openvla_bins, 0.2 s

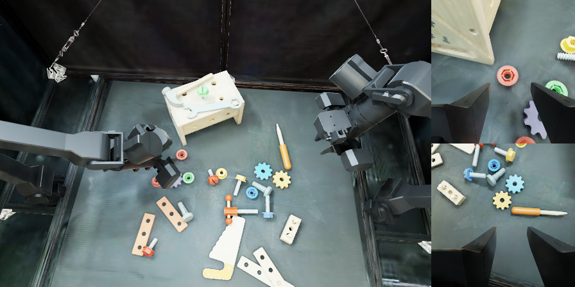R 256 4 662, -33 47 82, -20 -88 42, 33. L -131 32 790, 50 -2 87, 61 72 -33, 44. Camera 793, 0 -43 -90

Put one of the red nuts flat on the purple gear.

128 128 128 128 128 128 100 132 128 137 128 128 127 130
